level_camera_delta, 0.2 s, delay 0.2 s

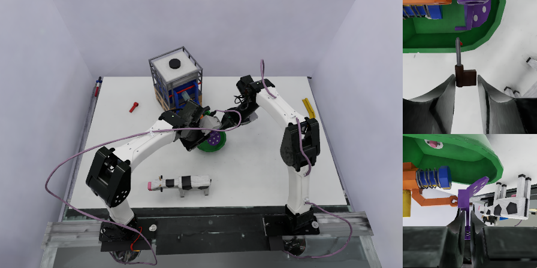R 98 830 527, -51 85 -13, 51 18 -84, 5. L -15 848 468, 35 89 30, 50 9 -86, 30. Camera 981, 2 86 52, 100 -2 0

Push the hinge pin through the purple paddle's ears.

R500500500500500500495 L505489513508497498470
